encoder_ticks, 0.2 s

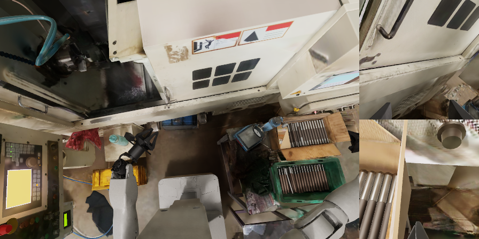R joints 1 -34 -58 55 17 -6 72, 367 -852 177, 78 10 -61, 14 -99 1, 0. L joints -23 5 2 -120 26 32 35, 456 103 300, 71 -70 -11, -56 -65 50, 43. Torso joints -217. Base. Head -10 52. Camera 306 -72 1150, 23 5 -97, -9 -99 -8
2063,1658,1393,2673,2245,1977,2866,0,1791,2106,2070,684,2342,2407,2447,43,-217,0,0,2048,1935,2643

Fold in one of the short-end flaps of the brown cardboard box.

2072,1674,1391,2703,2245,1963,2866,0,1791,2106,2070,684,2342,2407,2447,44,-217,0,0,2048,1935,2644
